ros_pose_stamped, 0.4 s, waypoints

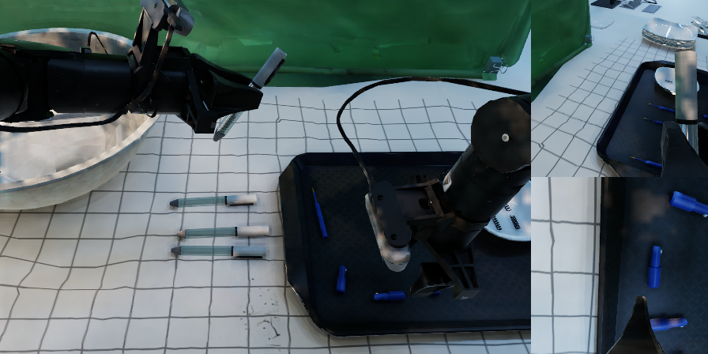R 286 -142 67, 3 13 -99, 99 11 5, 56. L 411 58 219, 34 -89 -30, -92 -38 9, 13. Camera 9 48 518, 67 -3 -74, -1 -100 3
right_pose: {position: {x: 0.2855, y: -0.1420, z: 0.0675}, orientation: {x: -0.663, y: -0.745, z: -0.059, w: 0.030}}
right_gripper: {position: 0.0562}
left_pose: {position: {x: 0.4114, y: 0.0578, z: 0.2190}, orientation: {x: 0.684, y: -0.424, z: 0.471, w: 0.361}}
left_gripper: {position: 0.0133}

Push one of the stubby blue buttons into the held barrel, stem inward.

right_pose: {position: {x: 0.2771, y: -0.1464, z: 0.0496}, orientation: {x: -0.674, y: -0.735, z: -0.048, w: 0.059}}
left_pose: {position: {x: 0.4113, y: 0.0575, z: 0.2187}, orientation: {x: 0.684, y: -0.424, z: 0.471, w: 0.361}}
left_gripper: {position: 0.0000}
